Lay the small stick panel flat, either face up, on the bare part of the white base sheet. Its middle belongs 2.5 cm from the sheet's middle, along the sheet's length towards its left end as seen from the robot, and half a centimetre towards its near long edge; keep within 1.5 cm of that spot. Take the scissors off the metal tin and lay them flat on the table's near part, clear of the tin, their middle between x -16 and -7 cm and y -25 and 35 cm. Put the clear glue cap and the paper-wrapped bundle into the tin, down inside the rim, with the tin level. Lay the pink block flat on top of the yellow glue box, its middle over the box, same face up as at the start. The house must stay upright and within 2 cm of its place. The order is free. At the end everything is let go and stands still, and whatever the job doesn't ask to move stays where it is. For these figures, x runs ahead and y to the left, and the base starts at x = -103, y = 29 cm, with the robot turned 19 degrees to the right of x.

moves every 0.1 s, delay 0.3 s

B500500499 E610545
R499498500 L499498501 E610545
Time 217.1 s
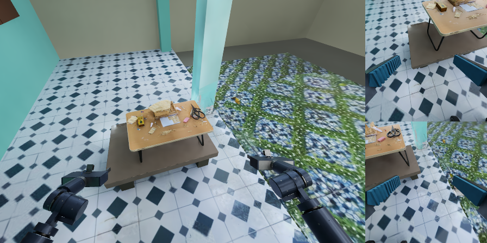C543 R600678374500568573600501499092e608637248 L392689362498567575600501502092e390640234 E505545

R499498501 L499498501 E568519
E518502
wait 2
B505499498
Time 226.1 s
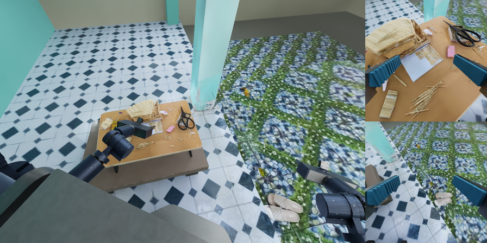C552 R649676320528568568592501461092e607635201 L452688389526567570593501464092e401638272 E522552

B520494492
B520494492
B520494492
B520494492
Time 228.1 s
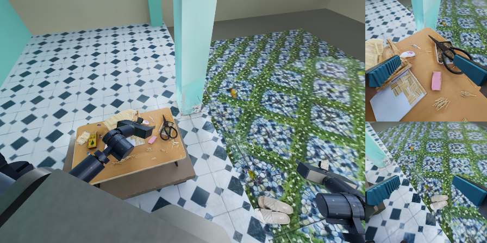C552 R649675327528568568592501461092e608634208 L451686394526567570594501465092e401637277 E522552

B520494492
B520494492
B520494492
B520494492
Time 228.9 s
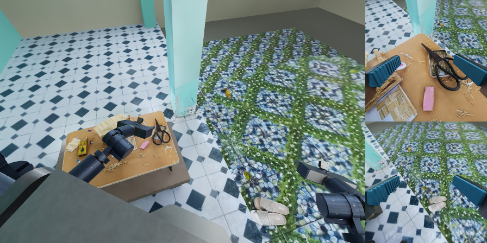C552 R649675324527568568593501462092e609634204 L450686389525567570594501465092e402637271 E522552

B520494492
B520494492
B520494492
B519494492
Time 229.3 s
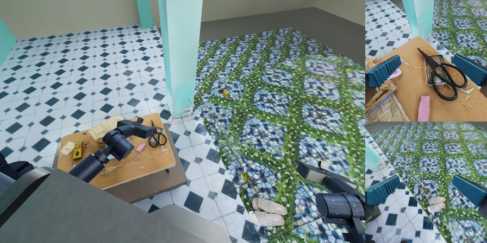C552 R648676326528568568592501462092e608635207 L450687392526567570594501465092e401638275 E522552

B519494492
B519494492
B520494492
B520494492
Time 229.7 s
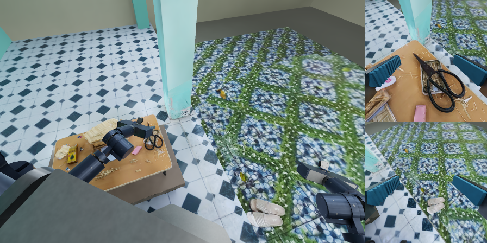C552 R650675325528568568592501462092e609634205 L451686390526567570594501465092e402637273 E522552

B520494493
B520494492
B520494492
B520494492
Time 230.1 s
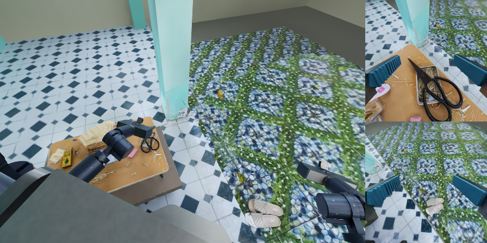C552 R650675323528568568592501461092e609634204 L453686391526567570593501464092e402637274 E522552

B520494492
B515496494
B510497497
B506498498
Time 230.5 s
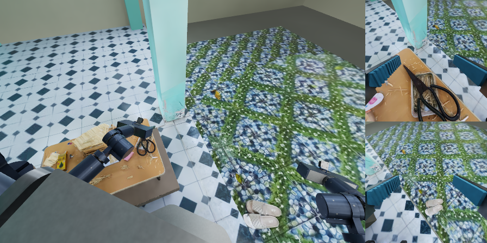C552 R648674326528568568592501462092e608633207 L450685393526567570594501465092e401636274 E522552

hold
hold
hold
hold
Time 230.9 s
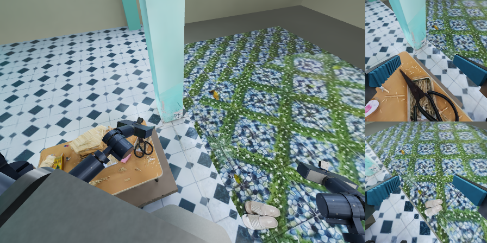C553 R648681321527568568592501462092e608640202 L450693386525567570594501465092e401643269 E522552

L499499501499499500500e502500501
L495498503498496501500e506500503
L489496505496493501500e511500505
L484495505494489501500e517500508
L481493504492486501500e522499510
L479491500491484501500e526498512
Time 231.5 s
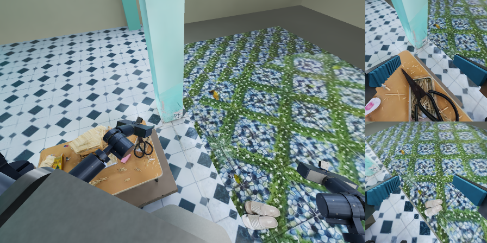C553 R648681321527568568592501462092e608640202 L447692387520569569596501471092e404643270 E522552

L479489495490482500500e528497513
L481489490488482499500e530495514
L483488484487482498500e531493515
L487488478486482498500e531492514
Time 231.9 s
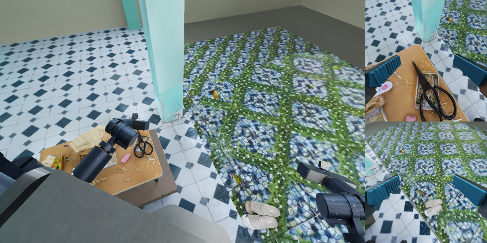C553 R648681321527568568592501462092e608640201 L438689387504578562600500494092e414643275 E522552

L491488474486482498500e530490514
L496488473487484497500e527490512
L499489473489487497500e523491510
L501490475490489497500e519492507
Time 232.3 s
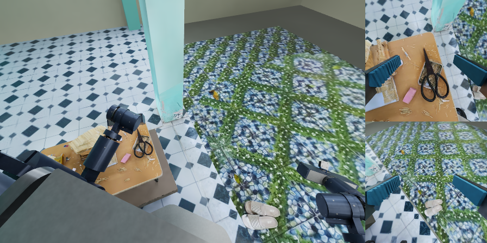C553 R648681321527568568592501462092e608640201 L432685379492588546598499518092e425640280 E522552

L501492481492492498500e514493506
L501494489496495499500e509496504
L501497496e503498501
hold
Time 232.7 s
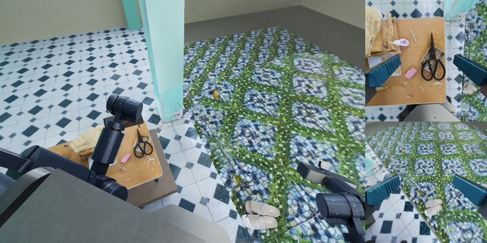C553 R648681321527568568592501462092e608640201 L431681369489595530593500536092e433637284 E522552

hold
hold
hold
L501502502499501500500e499500502
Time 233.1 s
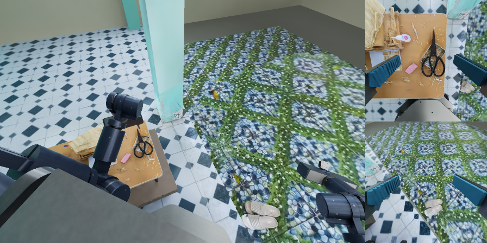C553 R648681321527568568592501462092e608640201 L431680367488596527592500539092e435636285 E522552

L504510506498502500500e497499507
L508519512497503500500e494498512
L510527515495504499500e492496518
L510532516493504498500e490495523
L508536514492502497500e489493525
L505538510491500496500e489492525
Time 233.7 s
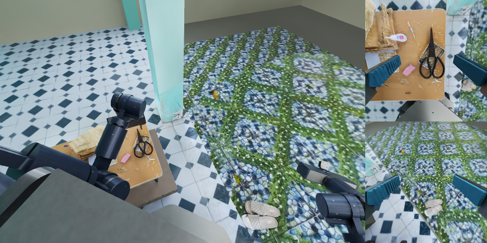C553 R648681321527568568592501462092e608640201 L434686370489597523593502536092e434635288 E522552

L502537506491498496500e488491525
L500533502491497496500e489491522
L498528499492497496500e491491519
L498520499494496496500e493493514
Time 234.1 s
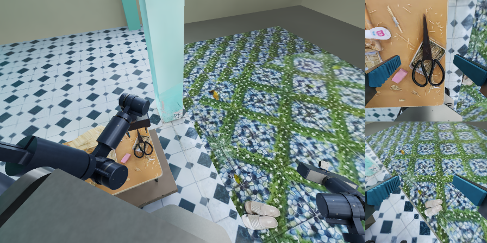C553 R648681321527568568592501462092e608640201 L437702374494599511594502534092e429632298 E522552

L498510499497497498500e495496508
L499503500e498499502
hold
hold
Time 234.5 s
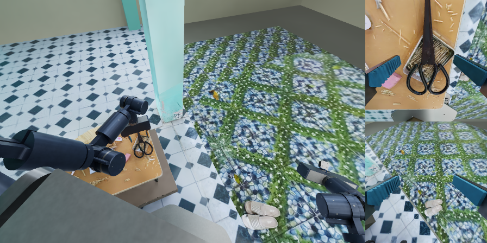C553 R648681321527568568592501462092e608640201 L436713374500600500592500539092e426629305 E522552

hold
hold
L501501501500500500466
L500502501500500500466
L500501502500500500483
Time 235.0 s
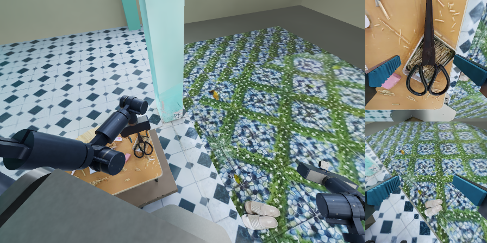C553 R648681321527568568592501462092e608640201 L436713374500600500592500539092e425629306 E522552

L501501501
L501502501
L500502501
L500502501
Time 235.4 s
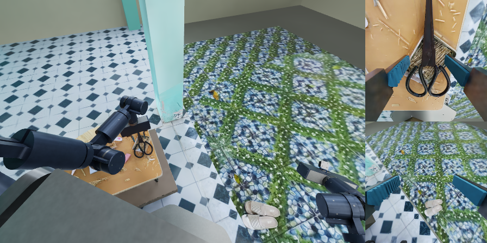C553 R648681321527568568592501462092e608640201 L436714374500600500592500539060e425629306 E522552

L500502501
L500502501
L500502501
L500502500
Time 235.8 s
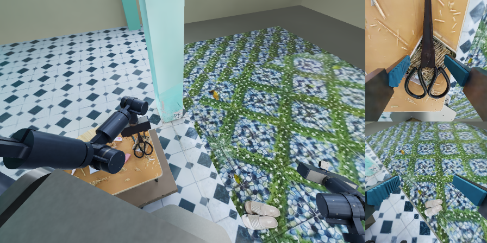C553 R648681321527568568592501462092e608640201 L437715374500600500592500539059e425629307 E522552

hold
L500501500
L500502500
L501503500
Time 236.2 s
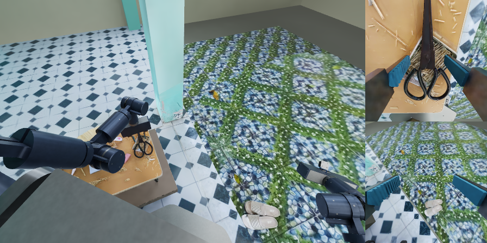C553 R648681321527568568592501462092e608640201 L437715375500600500592500539059e425628307 E522552

hold
L500501500
hold
L500501500
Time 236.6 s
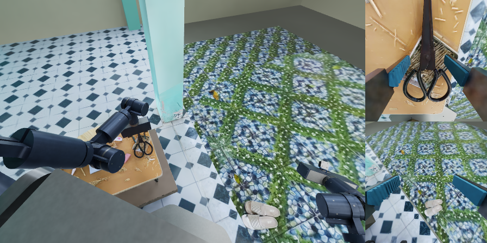C553 R648681321527568568592501462092e608640201 L437717374500600500592500539059e425628307 E522552

hold
L500501500
hold
L500501500
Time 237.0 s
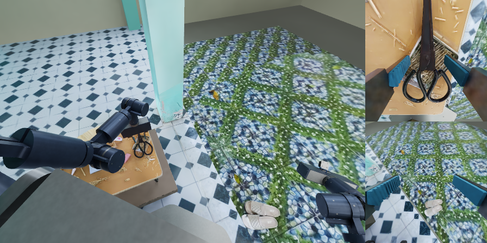C553 R648681321527568568592501462092e608640201 L437717374500600500592500539059e425628307 E522552

hold
L500501500
L500501500
L500501500
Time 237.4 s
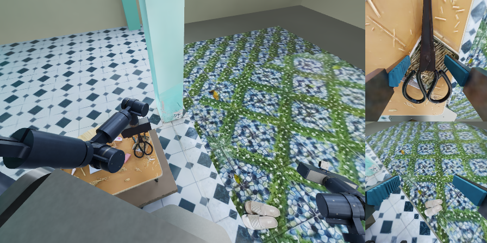C553 R648681321527568568592501462092e608640201 L437717374500600500592500539059e425628307 E522552

L500501500
L500501500
L500501500
L500502500
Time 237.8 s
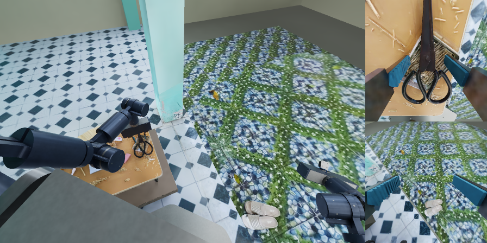C553 R648681321527568568592501462092e608640201 L437717375500600500592500539059e425628308 E522552

L500500500
L500500500
hold
hold
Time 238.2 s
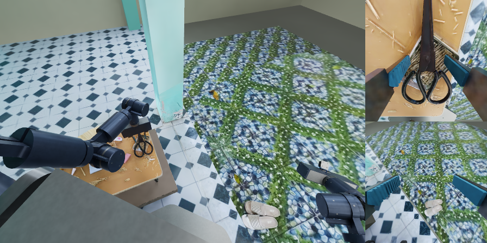C553 R648681321527568568592501462092e608640201 L437717375499600500592500539059e425628308 E522552

L500500500
L500499500
L500499499500500500460
L500500499500500500460
L500500500500500500460
L500499500500500500472
L500500500500500500472
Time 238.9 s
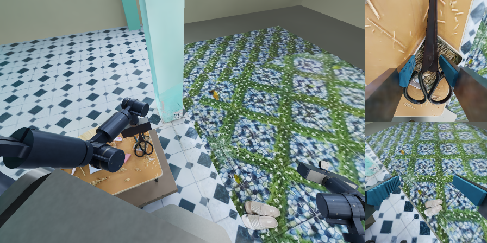C553 R648681321527568568592501462092e608640201 L437717375499600501592500539029e425628308 E522552

L500500500500500500472
L500492500
L500485500
L494472493500508500490
L488461486500516500490
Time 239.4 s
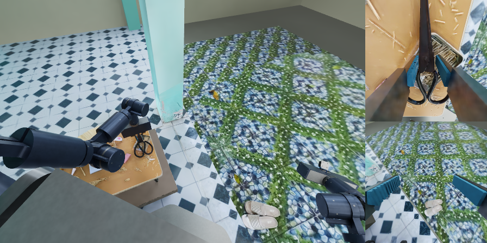C553 R648681321527568568592501462092e608640201 L436717375499600500592500539029e425629307 E522552

L485459482499517500490
L485459483500518500490
L485458484500518500490
L485458483500518501490
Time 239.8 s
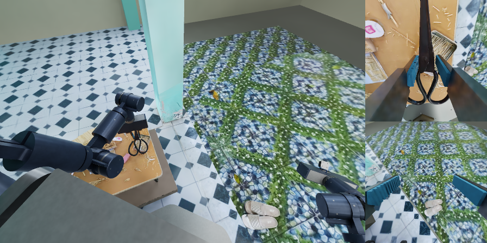C553 R648681321527568568592501462092e608640201 L433702371500600500598500521029e423631303 E522552

L485457484500518500490
L485457483500518500490
L491476490500510500490
L498494497
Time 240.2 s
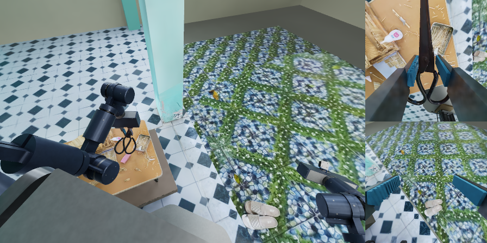C553 R648681321527568568592501462092e608640201 L427684364500600500600500493029e420633301 E522552

hold
hold
L499500500e500500500
L498502499e500500499
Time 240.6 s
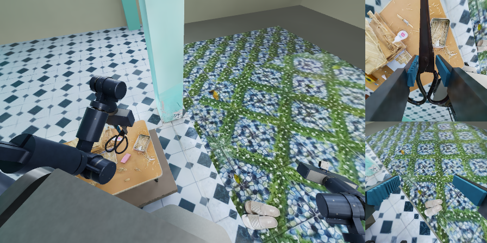C553 R648681321527568568592501462092e608640201 L424678361500600500599500484029e417633302 E522552

L497503498500502499490e500501497
L494505497499504498490e499502496
L493507495499505498490e499502494
L491509494499506497490e499503492
L489511493499507497490e499504490
L488512492500507497490e499504489
L486513490500508496490e499505487
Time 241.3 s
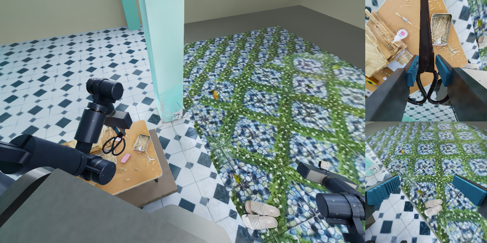C553 R648681321527568568592501462092e608640201 L421680360502600499597497477029e417634300 E522552

L484514488500509496490e499505487
L482515487501509496490e499505486
L480516485501509496490e499505485
L478516483501510497490e499505485
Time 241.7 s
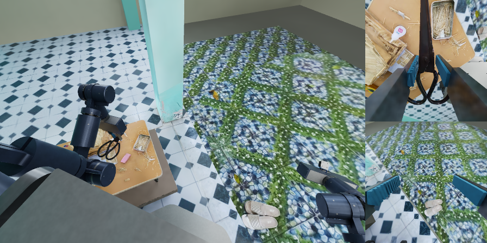C553 R648681321527568568592501462092e608640201 L416686356508600498593492465029e416636295 E522552

L477516482502510497490e499504484
L476517480502510497490e499504483
L474517478502510498490e500504483
L473516476502510499490e500504482
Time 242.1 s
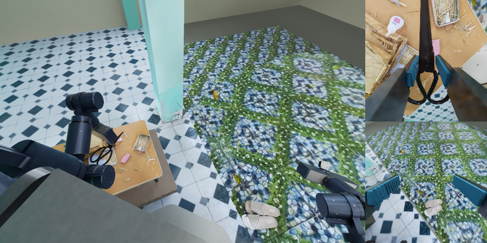C553 R648681321527568568592501462092e608640201 L406693349513599498585488449029e416638288 E522552

L472516473503510500490e500503482
L471515471503510500490e501503481
L471514470502510500490e500502483
L471513469502510501490e501502483
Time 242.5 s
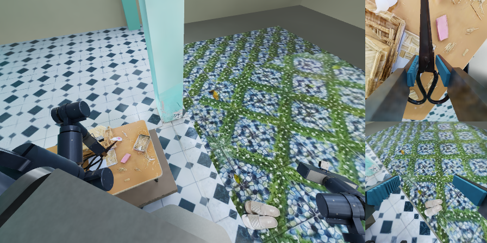C553 R648681321527568568592501462092e608640201 L395700339515599500575488435029e416640281 E522552

L470512467503510502490e502501483
L470511465502510502490e502501483
L472509465502509503490e501501484
L473508465501509504490e502500484
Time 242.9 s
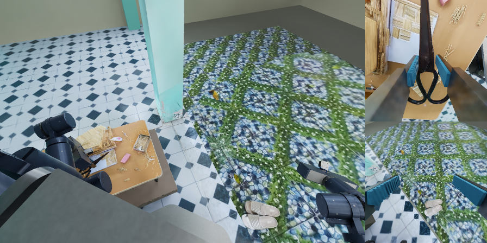C553 R648681321527568568592501462092e608640201 L384705327514599501565491424029e416641275 E522552

L474507464501509504490e502500485
L475505465501508503490e501500486
L477503465500508503490e501500488
L479502467500508504490e502499489
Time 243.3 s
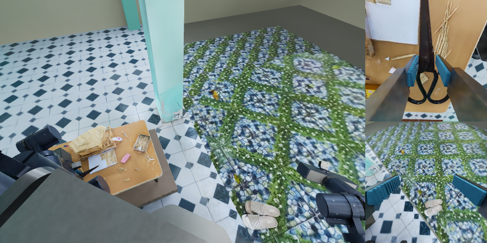C553 R648681321527568568592501462092e608640201 L372709313510599502552496415029e417641268 E522552

L480501470500506504490e502499489
L483500472499506504490e501499491
L485499475499505503490e501499492
L489500479499504502490e501499494
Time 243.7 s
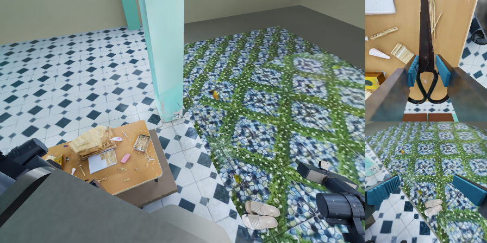C553 R648681321527568568592501462092e608640201 L363710299505600501541499409029e418641263 E522552

L491499483499504502490e501499495
L493499488500503502490e501499496
L496500493e501500497
L499500497e500500499
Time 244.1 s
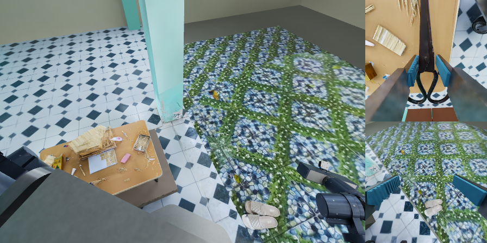C553 R648681321527568568592501462092e608640201 L357710289501600500533499406029e418641260 E522552

hold
hold
hold
hold
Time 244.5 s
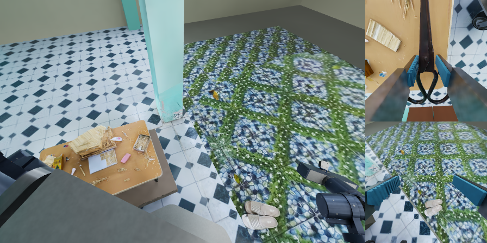C553 R648681321527568568592501462092e608640201 L356710287500600500532500405029e418641259 E522552

L499505500
L499510500
L500512500
L500513501
L500512501
L500512501
L499509501
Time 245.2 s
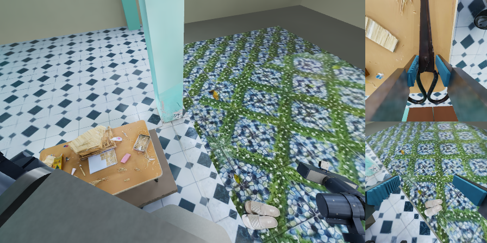C553 R648681321527568568592501462092e608640201 L355715287500600500532500405029e419641258 E522552

L499506500
L500504500
L500503500
L500503500
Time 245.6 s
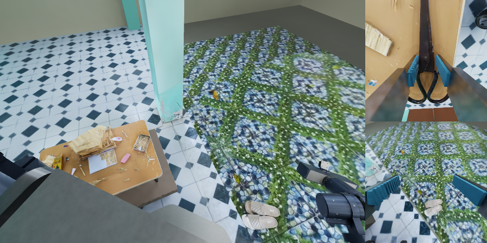C553 R648681321527568568592501462092e608640201 L355719287500600500532500405029e419641258 E522552

L500503500
L500502500499500500518
L500500500499500500518
L500500500500500500512
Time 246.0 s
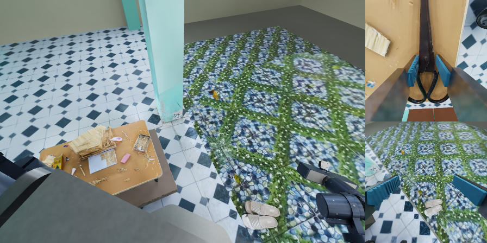C553 R648681321527568568592501462092e608640201 L355720287500600500532500405029e418641258 E522552

hold
hold
hold
L500492500
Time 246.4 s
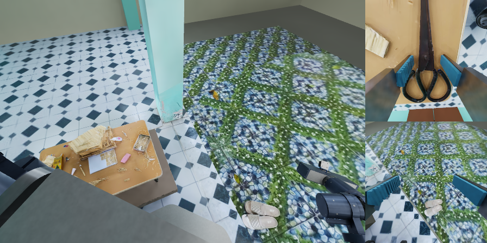C553 R648681321527568568592501462092e608640201 L355721287500600500532500405047e418641258 E522552

L500485500
L501473509500492500500
L501462517500484500500
L500476513501490500500
L500494504
hold
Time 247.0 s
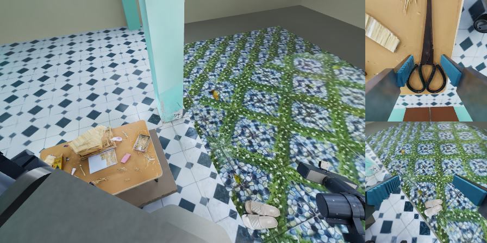C553 R648681321527568568592501462092e608640201 L356710290500600499543499410047e419641261 E522552

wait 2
L500501502500498500500e499500502
L500503505500493500500e500500506
L500506510500487500500e500499511
L500509515500481500500e501499516
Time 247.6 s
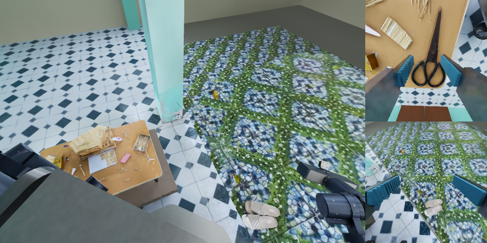C553 R648681321527568568592501462092e608640201 L355708292500600500546500411047e419641265 E522552

L500511519500478500500e501498519
L501512522500476500500e501498521
L501512523500475500500e501497521
L502511523500476500500e501496521
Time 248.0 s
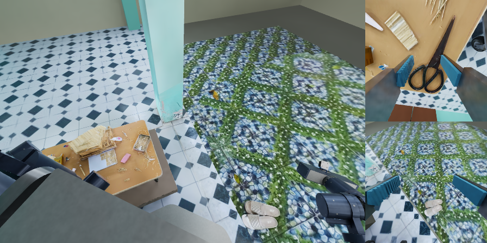C553 R648681321527568568592501462092e608640201 L356712297500600500568500427047e419640271 E522552

L502509522500478500500e501496520
L502507519500482500500e501496517
L501505515501486500500e501497513
L501503509501492500500e501498507
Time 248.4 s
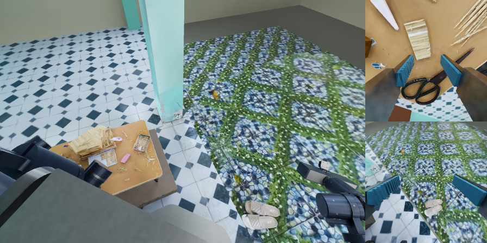C553 R648681321527568568592501462092e608640201 L357717306500600499590499456047e420639278 E522552

L501501504e500499503
L500499501
hold
hold
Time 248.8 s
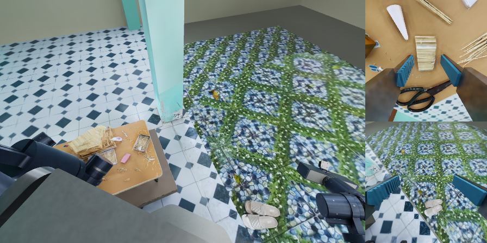C553 R648681321527568568592501462092e608640201 L357719310500600500595500469047e420638282 E522552

hold
L499501500
L499502500
L500502501
L500502501
L500502500
L499502500
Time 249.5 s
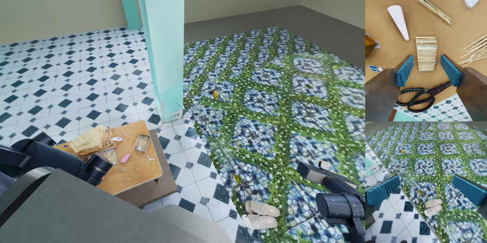C553 R648681321527568568592501462092e608640201 L357719310500600500595500469047e420638283 E522552

L499502501
hold
L500502500
L500503500
